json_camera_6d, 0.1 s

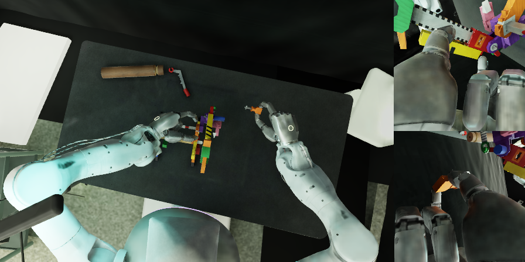R 225 -72 1113, -56 -50 67, -37 87 34, 21, tips -47 -81 197, -45 -110 197, -27 -79 96, -7 -82 91, 12 -87 82. L -10 -5 1084, 77 25 59, -1 -92 40, 55, tips -57 63 197, -56 129 197, -26 78 96, -7 82 92, 11 86 82. Camera 1287, 0 -4 -100
{"right": {"position": [0.225, -0.072, 1.113], "rotation": [0.744, 0.058, 0.665, -0.370, 0.865, 0.338], "gripper": 0.021, "thumb": [-0.047, -0.081, 0.197], "index": [-0.045, -0.110, 0.197], "middle": [-0.027, -0.079, 0.096], "ring": [-0.007, -0.082, 0.091], "little": [0.012, -0.087, 0.082]}, "left": {"position": [-0.010, -0.005, 1.084], "rotation": [-0.636, 0.314, 0.705, -0.009, -0.916, 0.400], "gripper": 0.055, "thumb": [-0.057, 0.063, 0.197], "index": [-0.056, 0.129, 0.197], "middle": [-0.026, 0.078, 0.096], "ring": [-0.007, 0.082, 0.092], "little": [0.011, 0.086, 0.082]}}

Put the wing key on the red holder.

{"right": {"position": [0.214, -0.066, 1.108], "rotation": [0.760, 0.022, 0.649, -0.352, 0.854, 0.382], "gripper": 0.000, "thumb": [-0.047, -0.081, 0.197], "index": [-0.045, -0.110, 0.197], "middle": [-0.027, -0.079, 0.096], "ring": [-0.007, -0.082, 0.091], "little": [0.012, -0.087, 0.082]}, "left": {"position": [-0.010, -0.005, 1.084], "rotation": [-0.637, 0.314, 0.704, -0.010, -0.917, 0.400], "gripper": 0.057, "thumb": [-0.057, 0.063, 0.197], "index": [-0.055, 0.128, 0.197], "middle": [-0.026, 0.078, 0.097], "ring": [-0.007, 0.082, 0.092], "little": [0.011, 0.086, 0.082]}}
